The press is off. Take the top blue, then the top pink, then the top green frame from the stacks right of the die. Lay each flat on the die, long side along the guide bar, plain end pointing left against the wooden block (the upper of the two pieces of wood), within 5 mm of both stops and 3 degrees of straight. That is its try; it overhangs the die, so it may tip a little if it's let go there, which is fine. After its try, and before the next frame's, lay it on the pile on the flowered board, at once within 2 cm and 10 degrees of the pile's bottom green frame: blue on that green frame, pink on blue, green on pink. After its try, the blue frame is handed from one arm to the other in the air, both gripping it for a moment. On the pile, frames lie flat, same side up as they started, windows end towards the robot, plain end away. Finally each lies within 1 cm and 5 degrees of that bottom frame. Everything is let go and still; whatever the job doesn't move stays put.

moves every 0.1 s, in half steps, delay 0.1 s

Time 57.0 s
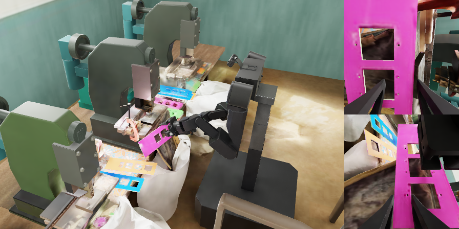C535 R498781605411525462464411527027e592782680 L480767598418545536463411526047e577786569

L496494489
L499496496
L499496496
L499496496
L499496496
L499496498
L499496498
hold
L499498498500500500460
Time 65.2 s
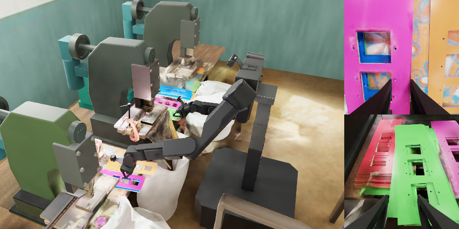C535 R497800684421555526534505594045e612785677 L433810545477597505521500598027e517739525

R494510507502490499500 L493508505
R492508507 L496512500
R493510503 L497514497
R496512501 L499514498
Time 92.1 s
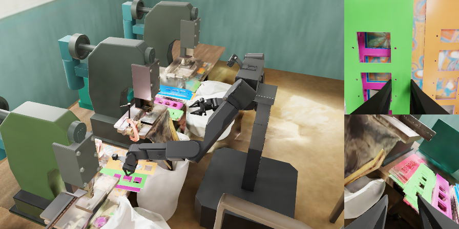C535 R523781667404529500486455588045e638777701 L436807545475597507517497598027e521740522

R501486513496504501500 L492512501495506498490
R503486514494504502500 L488512502495504498490
R502486510495502504500 L493510503
R502488506 L500508504
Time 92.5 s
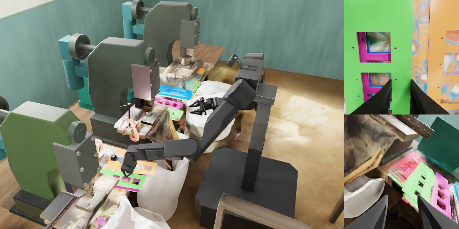C535 R523781668404529501487456589045e639776701 L434808544476597505520499598027e519739523

R500488506 L504508505
R500488506 L502506506
R500488506 L502506506
R500488506 L502506506
R501490504 L502504506
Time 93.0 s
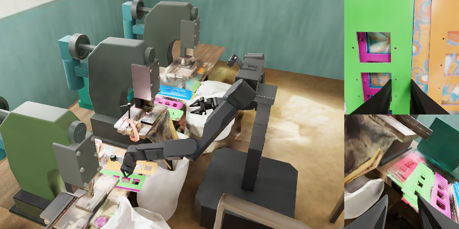C535 R523780669404528501488456589045e639776701 L434808544477597505519500598027e518739524

R501494502 L501504504
hold
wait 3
L494504502
L491508504497500499490
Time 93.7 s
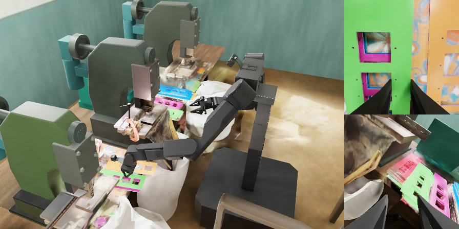C535 R524779669404528501488457589045e639776701 L434809545477597505520500598027e518740525

L488506507
L490502508
L494506500
L494510496
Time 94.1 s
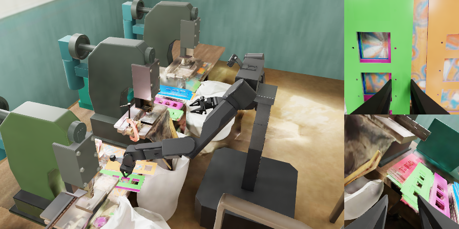C535 R524779669404528501488457589045e639776701 L432811546477597504520501598027e516739527

L495508498
L496502500
hold
hold
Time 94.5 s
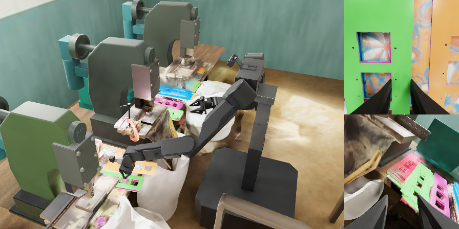C535 R524779669404528501488457589045e639776701 L432812545477597504520501598027e515739528

hold
L500502500500500500514
L500502500500500500513
L501502502499500498512
L502500499
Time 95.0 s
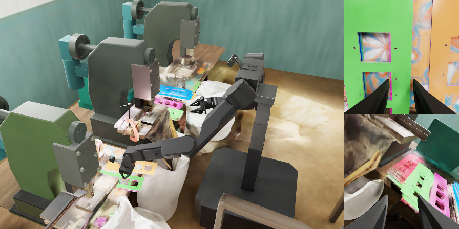C535 R524779669404528501488457589045e639776701 L431812546477597504520501598036e515739529

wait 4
L498496501
L504474499
L508452499
L530424501502500510500
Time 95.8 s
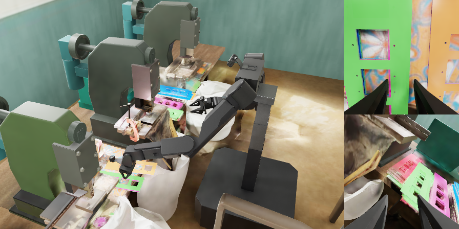C535 R524779669404528501488457589045e639776701 L432812546480598503519501598038e515739529

L561414496501494513500
L584424502499496513500
L582428524503498518500
L573438530504500516500
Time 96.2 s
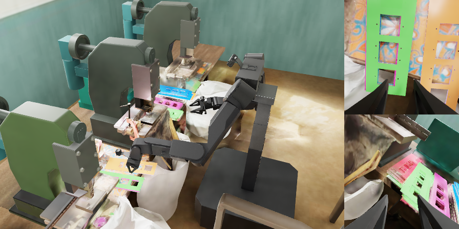C535 R524779669404528501488457589045e639776701 L443796544472596500510503599038e527739514

L565452520502500512500
L548460514502500510500
L542468510501500508500
L532476505e516476475
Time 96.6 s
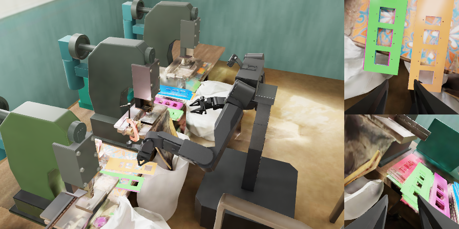C535 R524779669404528501488457589045e639776701 L454787548465594501507502600038e536739507

L529482502499500503500e510472477
L518488495
L511498502
L511506500
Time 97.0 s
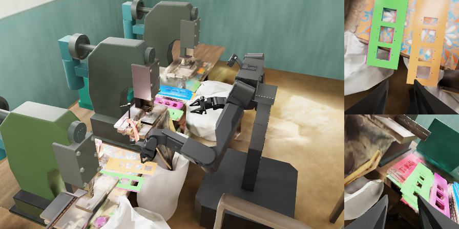C535 R524779669404528501488457589045e639776701 L457783548462593500505502600038e538736504

L510506498
L510506498
L506504498
hold
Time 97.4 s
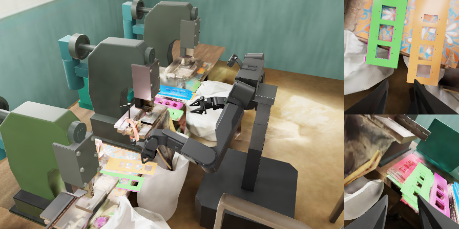C535 R524779669404528501488457589045e639776701 L458784548463593500505502600038e538736503

hold
hold
hold
hold
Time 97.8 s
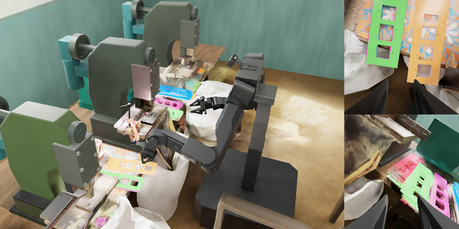C535 R524779669404528501488457589045e639776701 L458784547463593500506502600038e538736503

hold
hold
hold
hold
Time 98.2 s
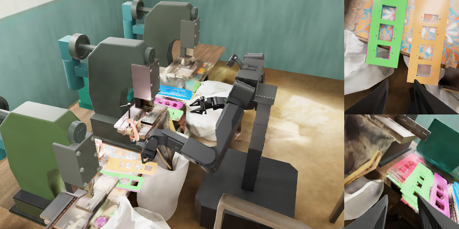C535 R524779669404528501488457589045e639776701 L458784548463593500506502600038e538736503

hold
hold
hold
hold
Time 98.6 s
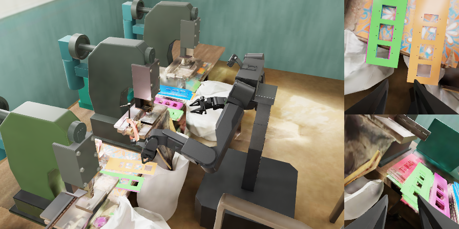C535 R524779669404528501488457589045e639776701 L458784548463593500506502600038e538736503

done
